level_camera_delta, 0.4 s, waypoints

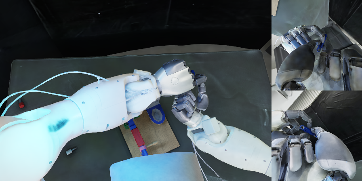R 177 698 289, 9 -80 59, 99 -1 -17, 14, tips -39 -85 195, -36 -104 194, -20 -77 98, -1 -80 91, 17 -86 81. L 176 693 280, 49 75 44, 70 -65 31, 13, tips -42 87 192, -42 109 193, -20 75 101, 1 78 94, 18 84 83. Camera 1037, 0 94 33, 100 0 0

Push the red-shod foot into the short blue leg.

R500500500500500500486t500500500m500500500r500500500 L500500500500500500517t496494503i498505502r500500500
